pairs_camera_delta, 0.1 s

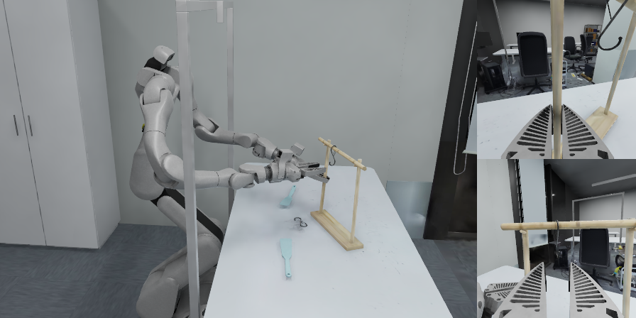R 345 37 1827, 93 -8 36, 36 36 -86, 44. L 399 93 1967, 86 45 -23, -39 31 -87, 16. Base. Camera 955, 0 -94 -34

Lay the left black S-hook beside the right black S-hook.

R: position x=+6 y=-8 z=-5 rotation rx=-1.5 ry=+0.5 rz=-3.1 grip=+1 | L: grip=-16 | base forward=+0 left=+0 turn_left=+0.0
